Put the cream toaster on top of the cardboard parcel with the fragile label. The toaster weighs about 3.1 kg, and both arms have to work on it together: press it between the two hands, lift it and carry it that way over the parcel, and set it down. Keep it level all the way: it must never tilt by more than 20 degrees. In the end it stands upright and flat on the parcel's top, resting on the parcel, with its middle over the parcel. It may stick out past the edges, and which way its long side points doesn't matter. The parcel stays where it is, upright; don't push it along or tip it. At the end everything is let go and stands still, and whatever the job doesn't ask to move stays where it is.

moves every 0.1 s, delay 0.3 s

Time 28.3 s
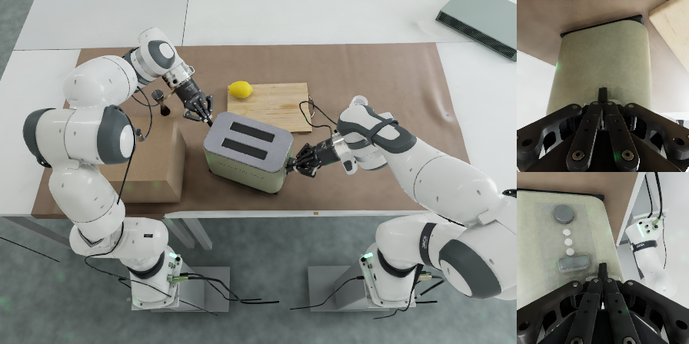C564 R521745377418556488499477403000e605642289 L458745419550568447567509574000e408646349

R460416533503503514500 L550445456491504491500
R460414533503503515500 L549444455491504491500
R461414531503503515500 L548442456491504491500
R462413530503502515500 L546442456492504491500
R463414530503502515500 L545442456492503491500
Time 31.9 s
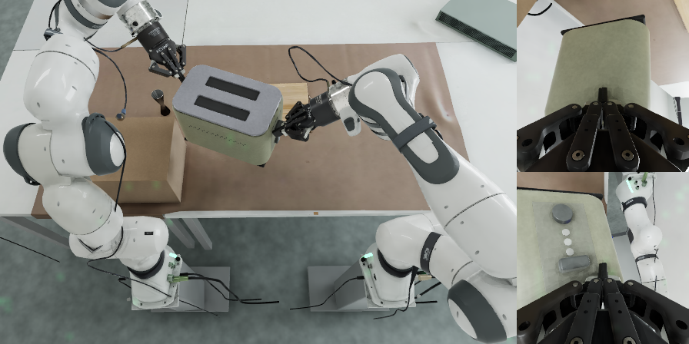C564 R506686375418556488499478402000e609650273 L444687418552567447566508575000e404642339

R413433539498505518500 L491459452495510493500
R414434540498506518500 L491461453494510493500
R414434542498506518500 L491463455494511492500
R414434543498507518500 L490464456493511492500
R414434543497507519500 L490466457493511492500
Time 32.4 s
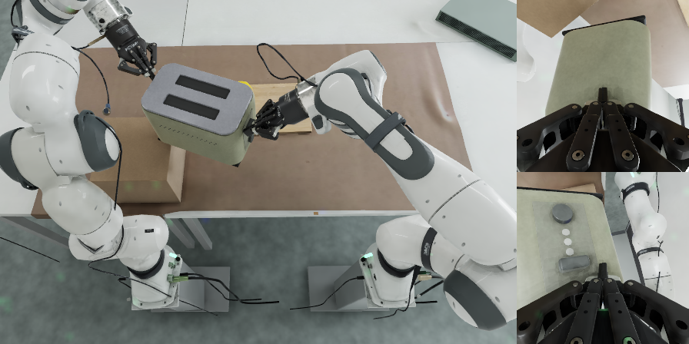C564 R489684373418556487500479402000e606646280 L426684416551568447566509575000e402642339

R415434543497506519500 L490466457492511492500
R416435543497506519500 L490466457492511492500
R418436544497506519500 L490466456492510492500
R420438546497506518500 L489466456492510492500
R422440548497506517500 L489466456492510492500
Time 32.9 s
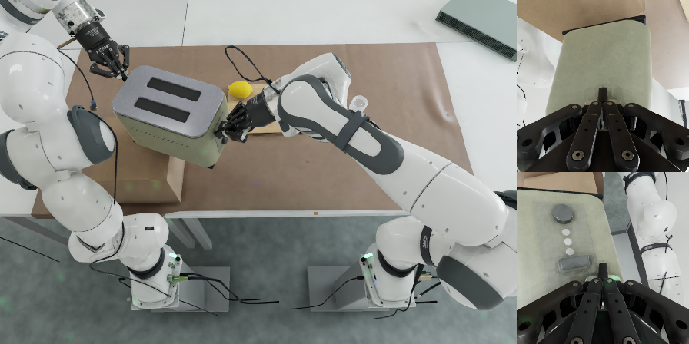C564 R468684371418556487501479402000e600642291 L405684414551568447566509575000e398644341

R424441551497507517500 L489467456492510491500
R426441553497507517500 L488468456492509491500
R430442555497507518500 L490468457491509491500
R434443556496507518500 L493469457491509491500
R440445558496508518500 L498469457491509491500
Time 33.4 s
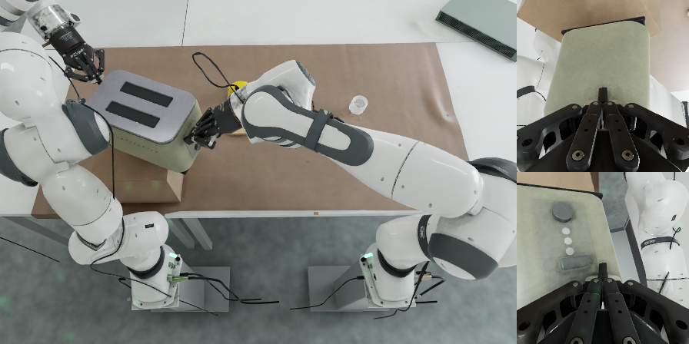C564 R450685368418555486502479402000e596640303 L389686412551567447566509575000e394645345

R444447559496508517500 L502469458491508490500
R447451558497509517500 L507470458491508490500
R447455556497509517500 L510470458492508490500
R452457556498509516500 L516471459492508490500
R456459557498509516500 L520472459492507490500
